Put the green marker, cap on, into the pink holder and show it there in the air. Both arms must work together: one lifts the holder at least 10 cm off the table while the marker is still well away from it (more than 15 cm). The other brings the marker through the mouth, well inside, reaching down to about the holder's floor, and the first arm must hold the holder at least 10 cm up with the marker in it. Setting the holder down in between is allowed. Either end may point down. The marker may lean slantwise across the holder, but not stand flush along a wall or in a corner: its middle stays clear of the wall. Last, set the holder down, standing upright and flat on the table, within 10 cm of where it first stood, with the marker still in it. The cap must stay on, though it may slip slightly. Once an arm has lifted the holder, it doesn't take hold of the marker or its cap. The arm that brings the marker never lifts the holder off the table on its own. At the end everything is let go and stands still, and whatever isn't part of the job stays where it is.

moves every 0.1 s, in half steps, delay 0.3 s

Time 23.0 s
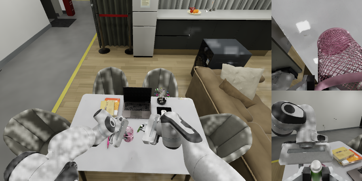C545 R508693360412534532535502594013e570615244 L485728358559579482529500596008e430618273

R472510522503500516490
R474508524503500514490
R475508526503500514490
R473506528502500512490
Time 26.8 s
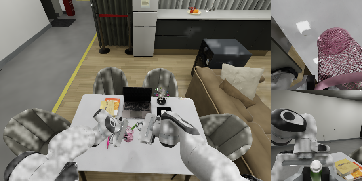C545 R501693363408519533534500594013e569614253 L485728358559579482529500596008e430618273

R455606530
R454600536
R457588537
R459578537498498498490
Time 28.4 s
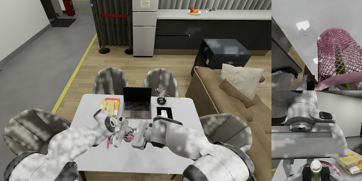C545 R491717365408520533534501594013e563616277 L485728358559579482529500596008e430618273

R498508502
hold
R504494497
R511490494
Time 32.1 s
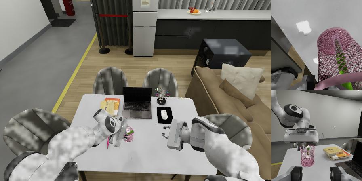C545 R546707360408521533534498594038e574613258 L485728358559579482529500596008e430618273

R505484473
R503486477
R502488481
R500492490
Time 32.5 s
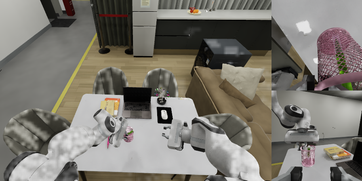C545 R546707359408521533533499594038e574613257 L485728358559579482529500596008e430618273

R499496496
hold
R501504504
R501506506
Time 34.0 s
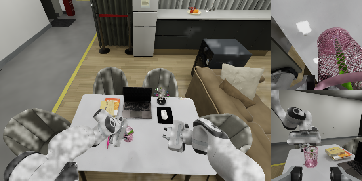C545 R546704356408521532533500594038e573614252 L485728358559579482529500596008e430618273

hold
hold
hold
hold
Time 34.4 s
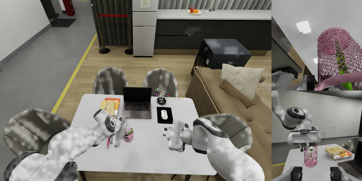C545 R547705357408521532533501594038e574614253 L485728358559579482529500596008e430618273

hold
L512504500
L522510500
L551522500
L576532501
L578536504
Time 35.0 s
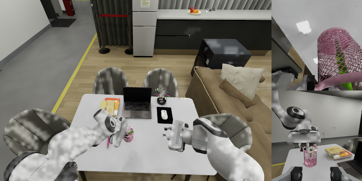C545 R547705357408521532533500594038e574614254 L485728358559579482529500596008e431618274

L589544508
L595550513498494498493
L601552514498494498493
L580544514498494498493
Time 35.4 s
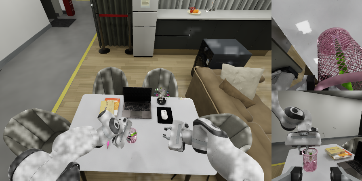C545 R547705357408521532533500594038e574614254 L493730356559579482531499595008e432618276

L582546514498494498493
L587546515498492498493
L593548514498492500493
L600552510498492500493
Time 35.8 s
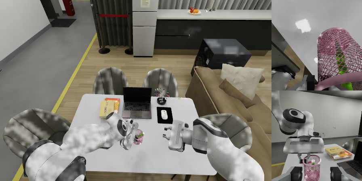C545 R547705357408521532533500594038e574614254 L504735356559579481532499595008e435620283

L606556509498494498493
L590550510498494498493
L582560512498492498493
L578570513498492500493
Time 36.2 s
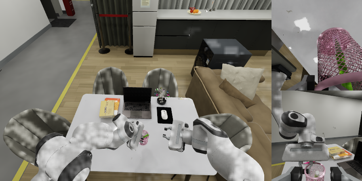C545 R547705357408521532533500594038e574614254 L515739356559578481531499595008e438623290

L563580510498492500493
L553588508498494500493
L536586507498494500493
L526582509
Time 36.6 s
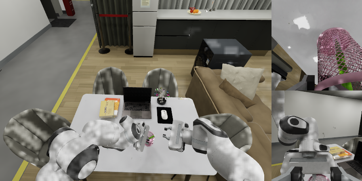C545 R547705357408521532533500594038e574614254 L525746356560578481531499595008e443627298

L520570508
L518560507
L517546505
L515536505
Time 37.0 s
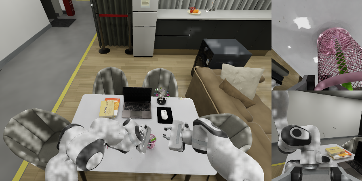C545 R547705357408521532533500594038e574614254 L529756356559578480530501595008e446633306

L515526503
L515522503
L515518501
L513518502
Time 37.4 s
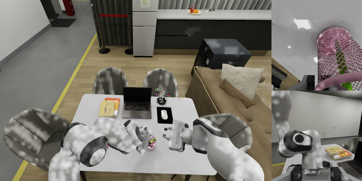C545 R547705357408521532533500594038e574614254 L529760357560578480530501595008e447636309

L513520502502496500533
L513520502502496500533
L512518500502496500528
L508516500502498502506
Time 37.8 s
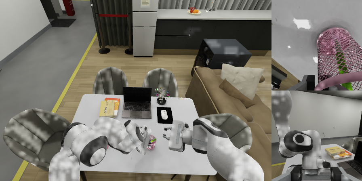C545 R547705357408521532533500594038e574614254 L529760357560578480530501595010e447636310

L504510501
L500504500
hold
hold
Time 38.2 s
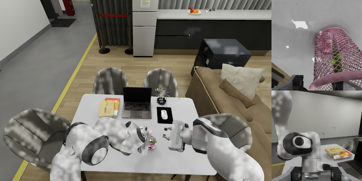C545 R547705357408521532533500594038e574614254 L531762357560578482529500596039e448637311

hold
L496494499
L496486499
L496470499
L496452499
L486428503
L476408503
L456394503
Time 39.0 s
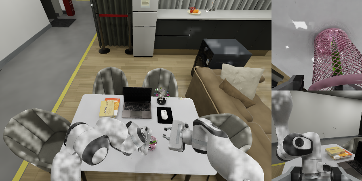C545 R547705357408521532533500594038e574614254 L531763357560578483528499596039e449638311

L433390501
L422400498495502505500
L420414490495502507500
L431436483496502509500
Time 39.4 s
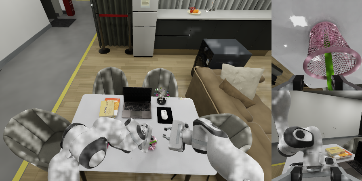C545 R547705357408521532533500594038e574614254 L532753361562577484527497596039e447634307

L445454479496504509500
L458470476496504509500
L467480476495504507500
L469484478495502507500
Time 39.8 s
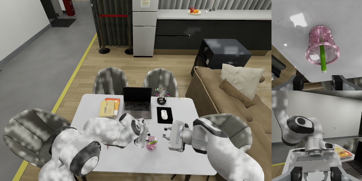C545 R547705357408521532533500594038e574614254 L525743363563576485527497596039e442628300

L469484478495502507500
L469484480495502507500
L471484479495502507500
L474482483497502507500
L481484488
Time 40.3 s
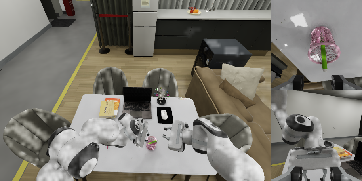C545 R547705357408521532533500594038e574614253 L524742363563576484528497596039e442627298

L488486492
L497494496
hold
L505504503
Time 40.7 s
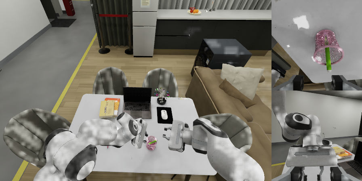C545 R547705357408521532533500594038e574614253 L520740361561578482528500596039e440625295

L505506505
L505506505
L505506505
L505506505
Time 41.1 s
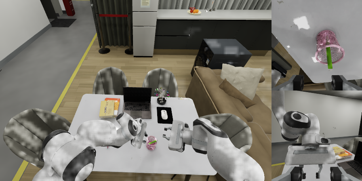C545 R547705357408521532533500594038e574614253 L519739360560578483528499596039e440624293

L505506505
L505506505
L505506505
L505506505
L505504505
L505502505
L505500505
L505500505
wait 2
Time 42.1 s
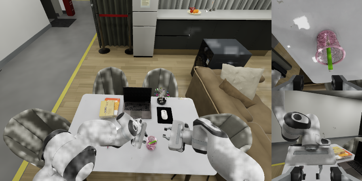C545 R547705357408521532533500594038e574614253 L520740360560578482528500596039e440625294

hold
hold
hold
hold
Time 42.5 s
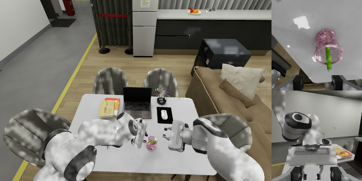C545 R547705357408521532533500594038e574614253 L520740361560578482528500596039e440625294

hold
hold
hold
hold
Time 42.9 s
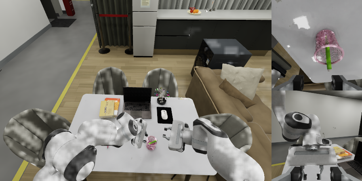C545 R547705357408521532533500594038e574614253 L520740361560578482528500596039e440625294

hold
hold
hold
hold
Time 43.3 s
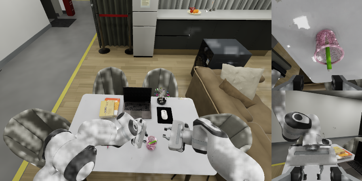C545 R547705357408521532533500594038e574614253 L520740361560578482529500596039e440625294

hold
hold
hold
hold
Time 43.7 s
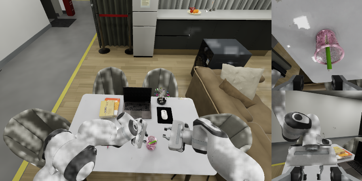C545 R547705357408521532533500594038e574614253 L520740360560578482529500596039e440625294

done
